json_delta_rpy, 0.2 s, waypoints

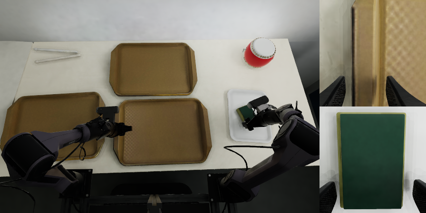R 289 -459 35, 21 10 -97, 42 -91 0, 84. L 221 164 40, 26 -8 -96, 7 -99 10, 47. Camera -12 -13 942, 36 -1 -93, 3 -100 2

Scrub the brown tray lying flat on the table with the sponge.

{"right": {"position": {"x": -1.0, "y": 2.1, "z": -2.9}, "rotation": {"roll": 0.2, "pitch": 0.0, "yaw": -0.8}, "grip": 0.84}, "left": {"position": {"x": -1.5, "y": 1.1, "z": -1.9}, "rotation": {"roll": 0.5, "pitch": 0.2, "yaw": 0.0}, "grip": 0.46}}
